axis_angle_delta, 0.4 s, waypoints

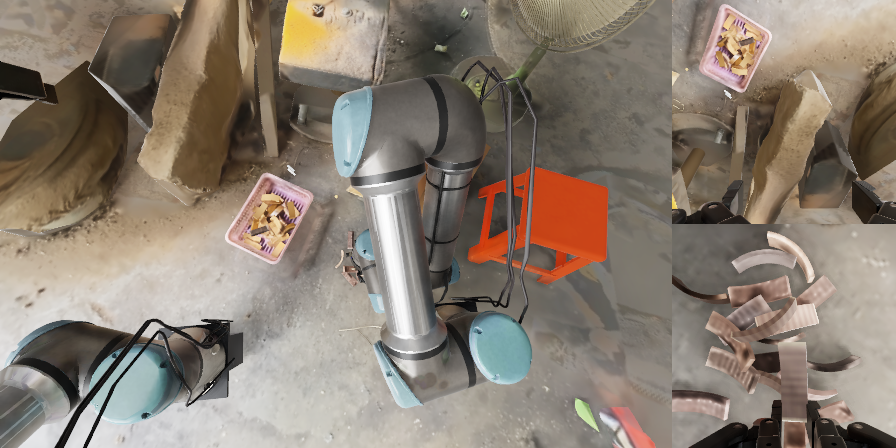R 226 -130 -408, -1 0 -100, -100 -3 1, 23. L 375 366 239, 50 -2 -87, 0 100 -2, 88. Camera 80 -1 566, 29 -7 -96, -9 -100 4

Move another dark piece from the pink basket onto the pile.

right position: -0.7 -0.7 -1.7; rotation: 0.31 -0.80 0.52 0.1; gripper: 0.0
